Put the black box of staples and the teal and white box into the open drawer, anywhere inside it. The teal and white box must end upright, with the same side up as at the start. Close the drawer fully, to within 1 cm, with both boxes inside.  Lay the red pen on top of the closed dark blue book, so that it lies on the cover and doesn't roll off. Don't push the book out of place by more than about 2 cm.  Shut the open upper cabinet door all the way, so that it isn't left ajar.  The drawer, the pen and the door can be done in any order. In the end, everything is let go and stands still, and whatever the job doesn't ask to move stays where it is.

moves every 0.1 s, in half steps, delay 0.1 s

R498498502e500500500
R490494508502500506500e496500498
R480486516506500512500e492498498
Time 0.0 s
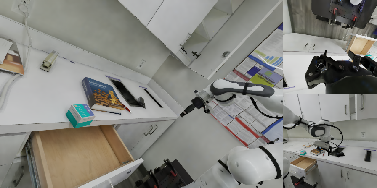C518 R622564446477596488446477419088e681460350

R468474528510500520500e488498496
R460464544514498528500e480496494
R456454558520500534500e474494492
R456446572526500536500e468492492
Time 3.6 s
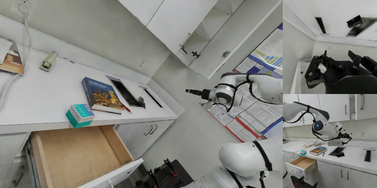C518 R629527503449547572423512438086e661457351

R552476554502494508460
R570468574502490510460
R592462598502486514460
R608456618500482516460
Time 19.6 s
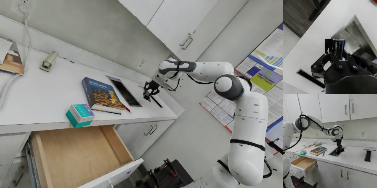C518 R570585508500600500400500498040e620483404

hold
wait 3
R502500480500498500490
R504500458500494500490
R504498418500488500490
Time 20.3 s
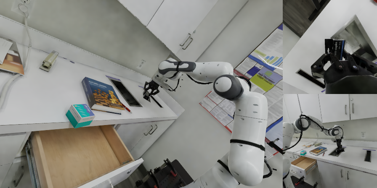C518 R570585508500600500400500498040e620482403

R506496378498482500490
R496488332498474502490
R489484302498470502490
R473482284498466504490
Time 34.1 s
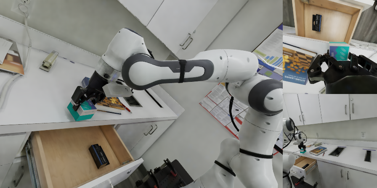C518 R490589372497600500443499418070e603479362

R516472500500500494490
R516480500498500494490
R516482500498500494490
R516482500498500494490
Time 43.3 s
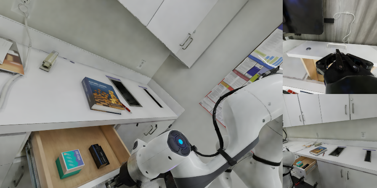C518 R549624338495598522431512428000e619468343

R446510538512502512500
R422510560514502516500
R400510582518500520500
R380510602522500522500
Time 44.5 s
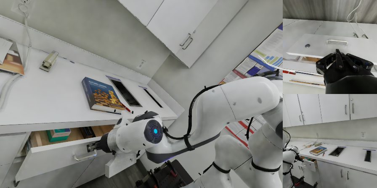C518 R517624371472586543430512430000e605482334

R430506548508498508500
R444506536506498506500
R452504530
R456504526
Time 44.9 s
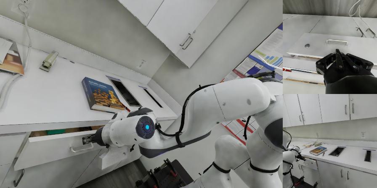C518 R511624376470584545429512430000e602485333

R458504524
R458504524
R458504524
R458504524
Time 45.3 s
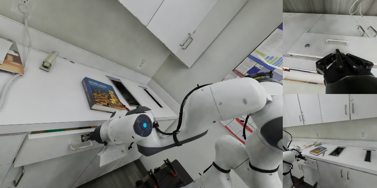C518 R509624378470584545429512430000e600486334

R458504524
R462504520
R466504516
R470504512
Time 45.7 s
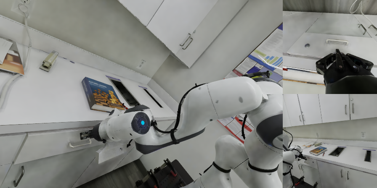C518 R507624380469584546430512430000e599487335

R472504510
R476504506
R478502506
R480502508
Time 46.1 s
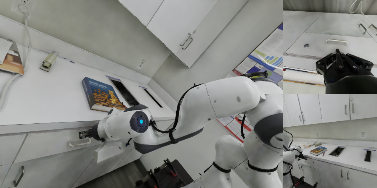C518 R506625380469584545430512430000e599488335

R482500510
R482498512
R484498512
R484498512
R496488500
R510478488
R534454468
R558430450
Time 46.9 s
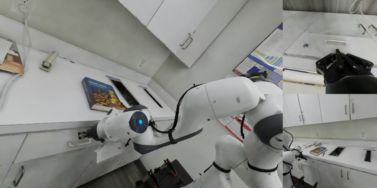C518 R505624379469583545430512429000e600486335

R576386460494496494500
R596352476486494486500
R604324508480490478500
R606308526476486474500
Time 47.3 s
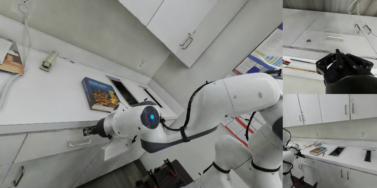C518 R508611376468584544433512427000e608478337

R610326554472482472540
R612350574470478470540
R608408604470478470540
R600458622472476472538
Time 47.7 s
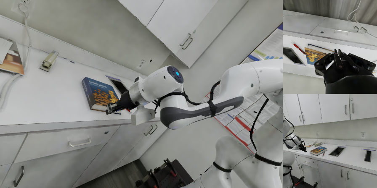C518 R516585389475591532439511421017e627463355

R588500634474478472529
R576522640476478472519
R564528644478480474510
R550526650480480474500
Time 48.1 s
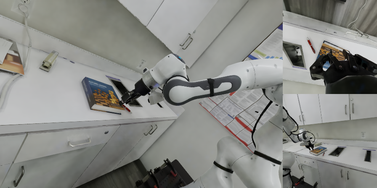C518 R528580417483597516450506414050e632461364

R540528648480480474500
R534528646480480474500
R524528624482482476500
R516528604484486478500
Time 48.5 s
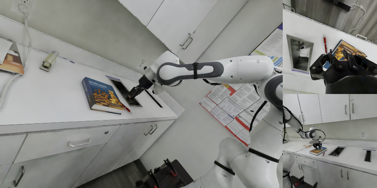C518 R535582443491599507458502409050e625465370

R508526568486488480500
R502522542488492484500
R498518514490494488500
R496514494492496492500
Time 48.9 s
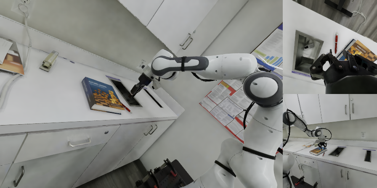C518 R537584456497600503462501407050e617471375

R498510482494498494500
R502508474494500494500
R504508474494500494500
R506506474494502494500
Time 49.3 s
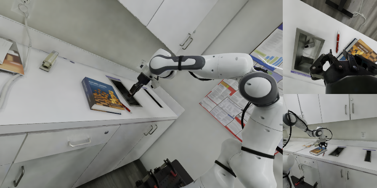C518 R536584456498600502464501407050e615472376

R504506478496502496500
R504504486
R502502492
R502502494
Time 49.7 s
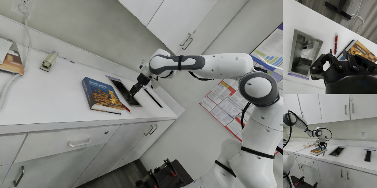C518 R536585454500600500464500407050e615472375

R502500496
hold
hold
hold
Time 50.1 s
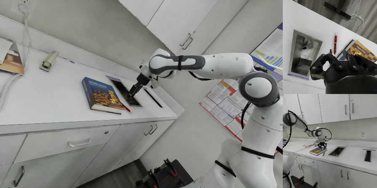C518 R536585453500600500463500407050e615472375

R504500502
R504500502
R504500502
R504500502
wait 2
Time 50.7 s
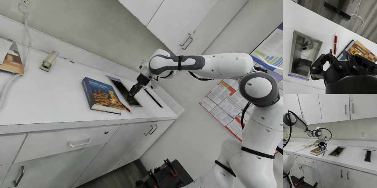C518 R536585453500600500462500407050e615472375

hold
hold
R498518500500498500486
R498538498500498500486
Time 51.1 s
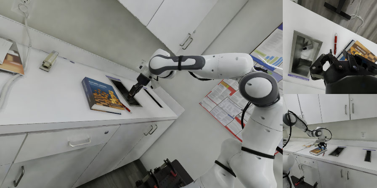C518 R536585453500600500462500407049e614472375

R496564498500498500488
R490584500
R486588500
R484584502
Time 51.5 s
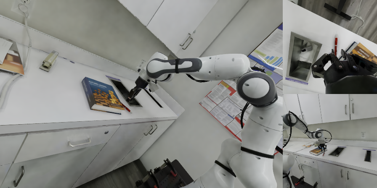C518 R538594452502600500462501408036e612474375

R486566506
R486550508500496506500
R488538508498496506500
R488532508498496506500
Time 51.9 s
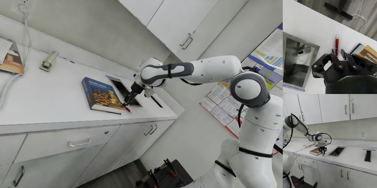C518 R537602452503600501462502408036e608477376

R488524506498496506500
R488518506498496508500
R486514506498496508464
R488510504498496506464
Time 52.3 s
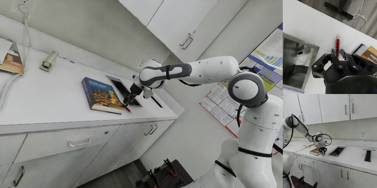C518 R537603452503600501462502408035e607478376

R488510504498496506466
R488510504498496506477
R490508504498498506487
R494508504498498504489
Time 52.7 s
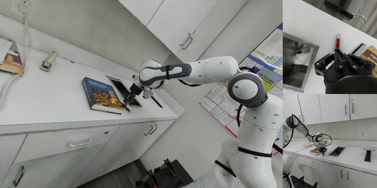C518 R536604452501600501463501407011e607478377

R496508500498500502489
R498508500498500500489
R498508498
R498508498
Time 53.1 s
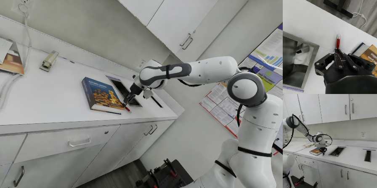C518 R536604453500600500463500407011e608478377

R498508498
R498508498
R498492498
R498474498
R498444498
R500416498
R504396496
R512386494
R516400492
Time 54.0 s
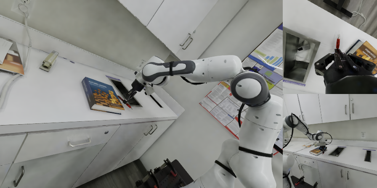C518 R534594454497600500464499407011e611475377

R516420490500502492490
R516448490500504492490
R516470490502504492490
R516482492502504490490
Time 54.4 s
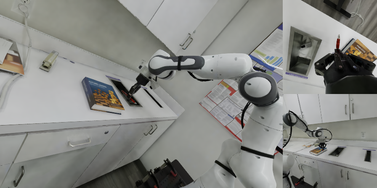C518 R534585453496600499465498406011e615472376

R516488494502504490490
R516488494500506490490
R516488494500506492490
R512486496500504494490
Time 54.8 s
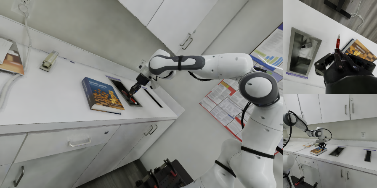C518 R535585453498600499464499407011e615472376

R506488498
R504490498
R500494500
hold
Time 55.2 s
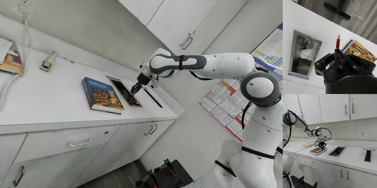C518 R536584452500600500463500407011e615471375

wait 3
R482502492
R464502484
R432500470
R404502460
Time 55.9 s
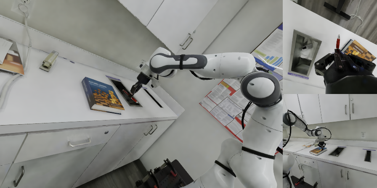C518 R533582450500600500463499407011e614472374

R378506450
R360510446
R360516450
R364518454
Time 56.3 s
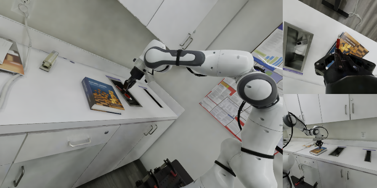C518 R517580441500600500464500407011e609476373

R394538470
R422556482
R452564496
R470562500
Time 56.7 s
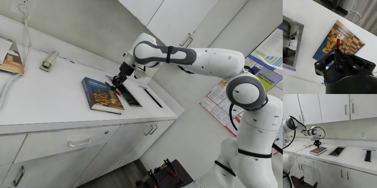C518 R505584437501600501464502407011e601482372

R478552502
R480542504496502504490
R480536504496502506490
R478534504498502506490
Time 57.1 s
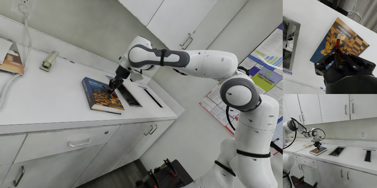C518 R506589437503600501464502407011e599485372

R478530504498502508490
R478526504498502508490
R478522502498502508490
R478520502496502508490
